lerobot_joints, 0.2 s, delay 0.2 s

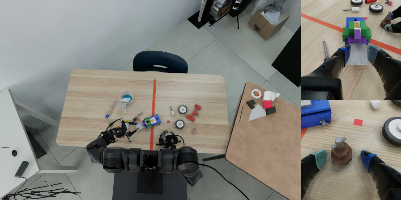R joints -18 18 -39 66 27 -21 25, 197 -103 15, 86 12 -50, 14 -99 1, 53. L joints -16 -40 67 51 -15 -25 -51, 232 99 76, 40 -87 -30, -91 -42 0, 26. Camera -41 -6 1324, 35 1 -94, 2 -100 -1
{"right_j1.pos": -17.9, "right_j2.pos": 17.9, "right_j3.pos": -38.9, "right_j4.pos": 65.6, "right_j5.pos": 27.3, "right_j6.pos": -21.4, "right_j7.pos": 25.1, "right_grip.pos": 58, "left_j1.pos": -15.7, "left_j2.pos": -40.2, "left_j3.pos": 66.8, "left_j4.pos": 50.5, "left_j5.pos": -14.9, "left_j6.pos": -24.9, "left_j7.pos": -50.7, "left_grip.pos": 28}

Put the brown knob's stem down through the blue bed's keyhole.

{"right_j1.pos": -17.7, "right_j2.pos": 17.6, "right_j3.pos": -38.7, "right_j4.pos": 65.7, "right_j5.pos": 27.5, "right_j6.pos": -21.6, "right_j7.pos": 24.9, "right_grip.pos": 15, "left_j1.pos": -15.7, "left_j2.pos": -40.2, "left_j3.pos": 66.8, "left_j4.pos": 50.5, "left_j5.pos": -14.9, "left_j6.pos": -24.9, "left_j7.pos": -50.7, "left_grip.pos": 29}
